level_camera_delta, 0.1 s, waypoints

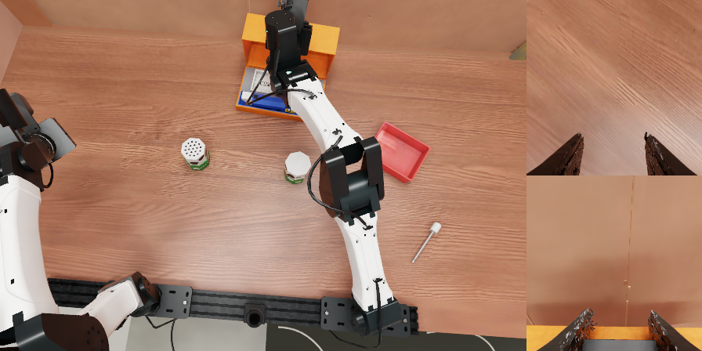R 78 625 610, 19 26 94, 98 0 -20, 36. L -427 594 270, -38 77 51, 81 0 59, 38. Camera 814, 1 95 32, 100 -1 0

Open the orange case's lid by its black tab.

R504505518501497502498 L500500500500500500499
